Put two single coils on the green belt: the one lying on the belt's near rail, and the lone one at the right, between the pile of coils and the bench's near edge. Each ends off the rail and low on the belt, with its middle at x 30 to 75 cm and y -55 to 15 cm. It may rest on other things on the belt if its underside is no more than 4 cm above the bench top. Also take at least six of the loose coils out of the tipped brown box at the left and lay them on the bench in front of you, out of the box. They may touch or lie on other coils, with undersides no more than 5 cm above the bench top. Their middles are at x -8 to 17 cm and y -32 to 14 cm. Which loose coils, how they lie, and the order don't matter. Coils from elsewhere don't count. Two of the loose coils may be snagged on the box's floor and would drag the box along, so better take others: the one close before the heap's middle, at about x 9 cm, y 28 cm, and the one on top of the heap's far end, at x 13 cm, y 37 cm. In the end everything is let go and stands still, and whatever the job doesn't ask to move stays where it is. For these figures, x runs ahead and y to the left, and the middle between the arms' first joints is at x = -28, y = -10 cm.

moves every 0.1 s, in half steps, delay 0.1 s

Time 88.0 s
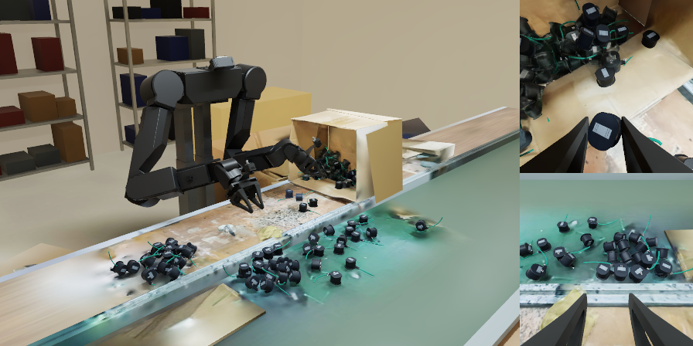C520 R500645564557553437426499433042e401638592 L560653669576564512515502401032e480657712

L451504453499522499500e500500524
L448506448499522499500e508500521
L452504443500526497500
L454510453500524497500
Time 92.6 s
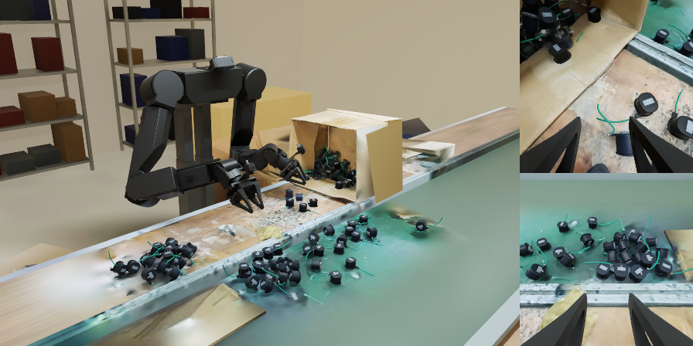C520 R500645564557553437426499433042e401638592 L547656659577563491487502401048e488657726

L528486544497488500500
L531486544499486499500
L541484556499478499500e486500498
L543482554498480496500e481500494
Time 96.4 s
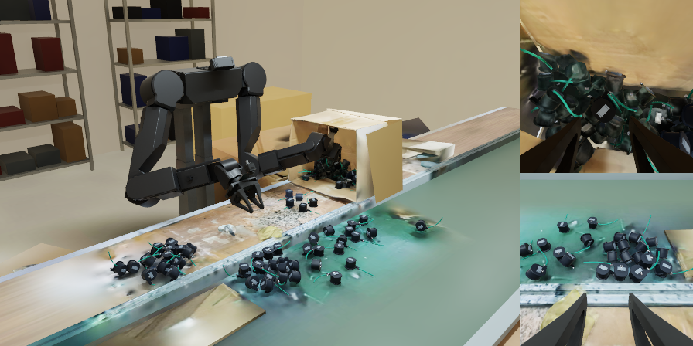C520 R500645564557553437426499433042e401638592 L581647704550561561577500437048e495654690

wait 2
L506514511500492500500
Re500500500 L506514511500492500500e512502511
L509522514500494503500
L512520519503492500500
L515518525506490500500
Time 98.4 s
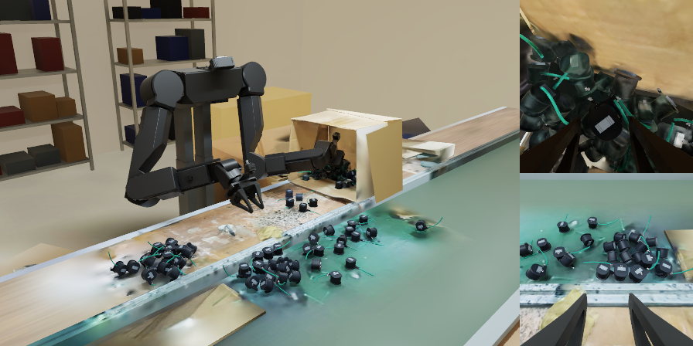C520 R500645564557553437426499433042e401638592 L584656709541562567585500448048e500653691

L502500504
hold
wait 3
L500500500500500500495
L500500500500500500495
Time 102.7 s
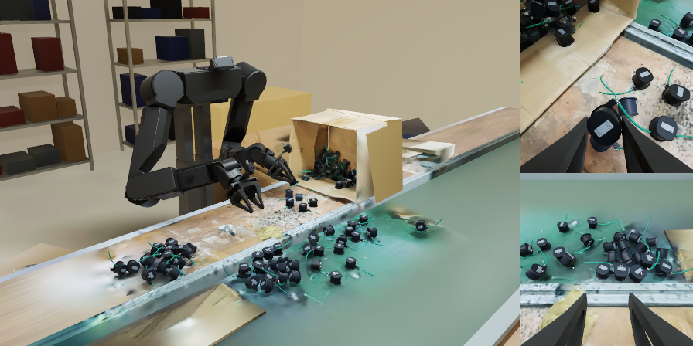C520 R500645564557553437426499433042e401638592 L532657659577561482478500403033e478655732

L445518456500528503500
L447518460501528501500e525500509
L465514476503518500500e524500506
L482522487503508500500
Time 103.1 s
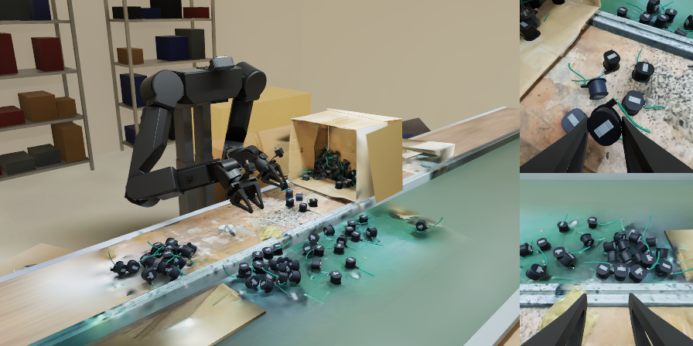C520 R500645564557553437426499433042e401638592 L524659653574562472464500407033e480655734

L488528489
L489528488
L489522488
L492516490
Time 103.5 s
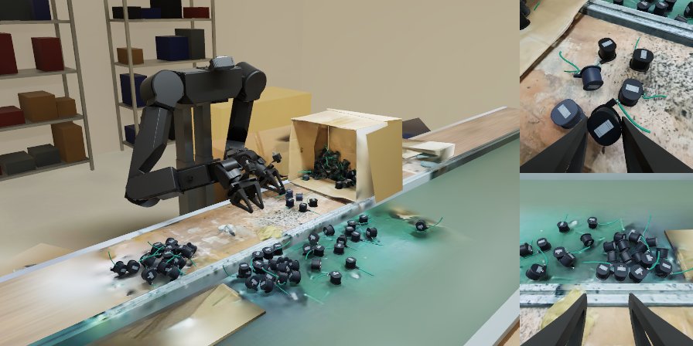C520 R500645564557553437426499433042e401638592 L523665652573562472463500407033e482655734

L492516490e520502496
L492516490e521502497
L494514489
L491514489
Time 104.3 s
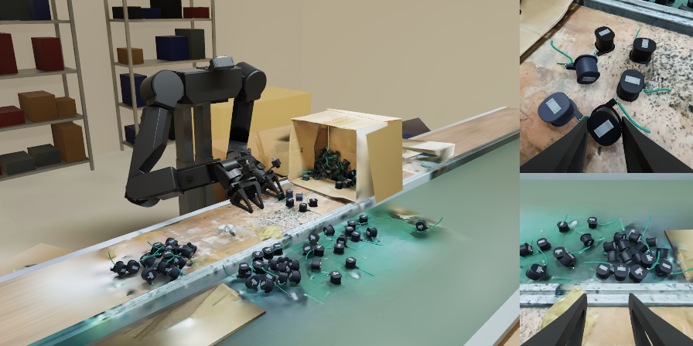C520 R500645564557553437426499433042e401638592 L522669651573562471463501407033e485655734

L494500492
L494500492
L497500494
hold
L499500499499502501517
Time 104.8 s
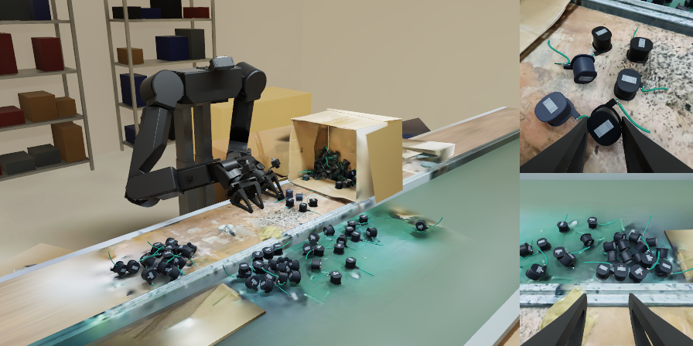C520 R500645564557553437426499433042e401638592 L521669651573562471462500407033e485655734

L499500499499500501517
L501496501499500499512
hold
hold
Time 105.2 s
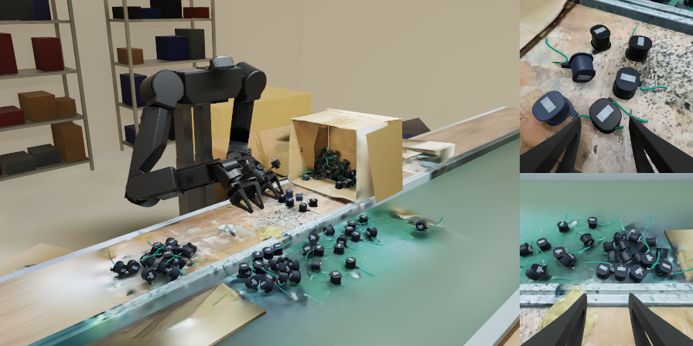C520 R500645564557553437426499433042e401638592 L521669651572562470462500408048e485655734

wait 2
L490460505
L482422508501498499500
L467402513496496504500
Re499500501 L472440510493494507500e451498491
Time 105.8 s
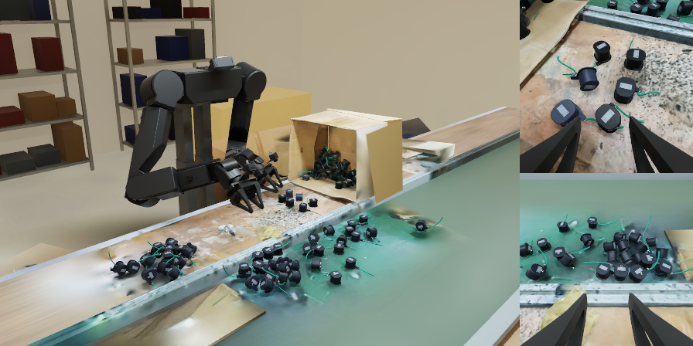C520 R500645564557553437426499433042e401638592 L519660651574561471460505408048e483655733

Re500500500 L492478509493494507500e500500497
L483458509
L486456506
L485480502492500506500
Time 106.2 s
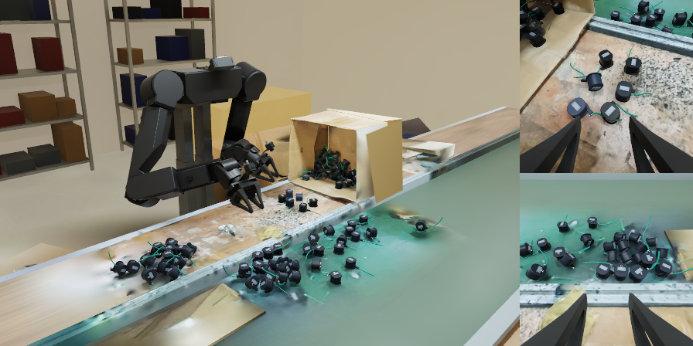C520 R500645564557553437426499433042e401638592 L516651653575561473462504407048e477655732

L490500502
L494500503e483498501
L496500502e480498501
L497500506
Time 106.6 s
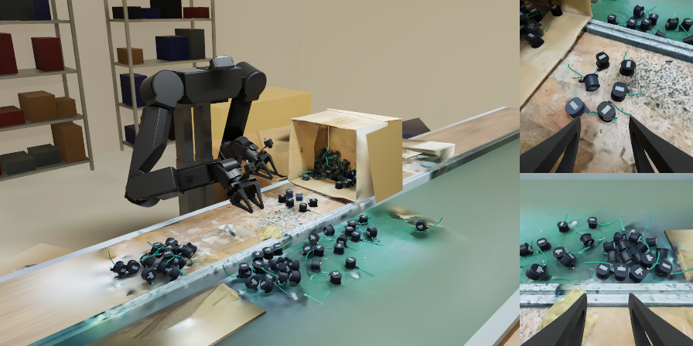C520 R500645564557553437426499433042e401638592 L515650653574561470461502408048e475655732

hold
hold
hold
hold
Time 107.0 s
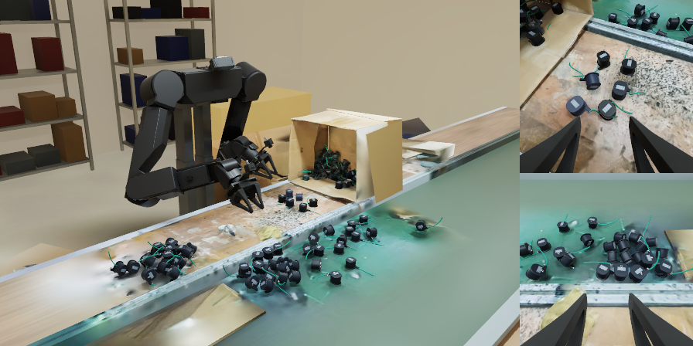C520 R500645564557553437426499433042e401638592 L515650653573562471462501408048e474654732

hold
hold
hold
hold
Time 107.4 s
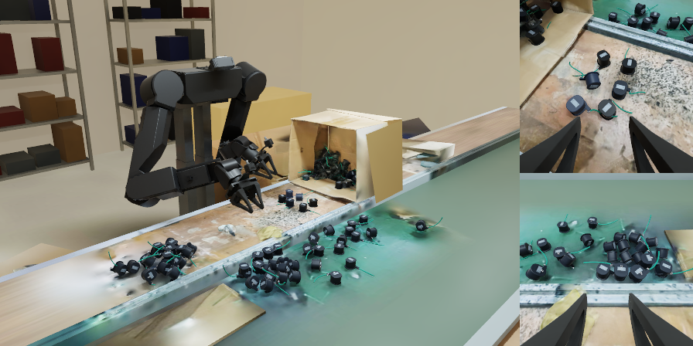C520 R500645564557553437426499433042e401638592 L515650654573562471462501408048e473654732

hold
hold
hold
hold
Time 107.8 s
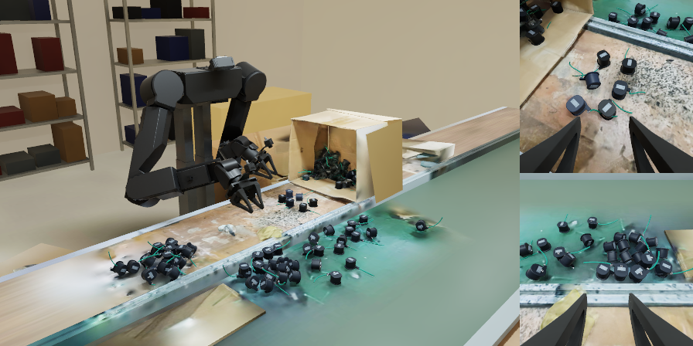C520 R500645564557553437426499433042e401638592 L515650654573562471462501408048e473654732

hold
hold
hold
hold
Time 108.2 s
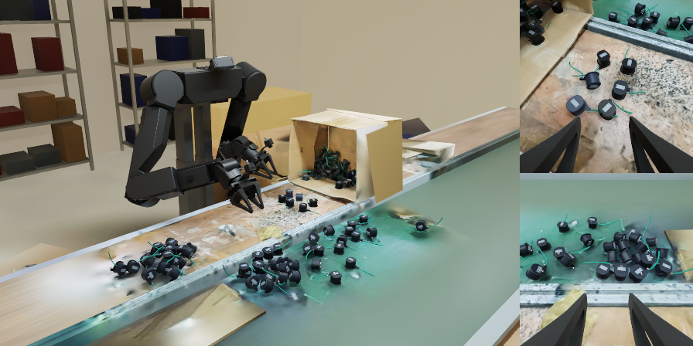C520 R500645564557553437426499433042e401638592 L515650654573562471462501408048e473654732

done
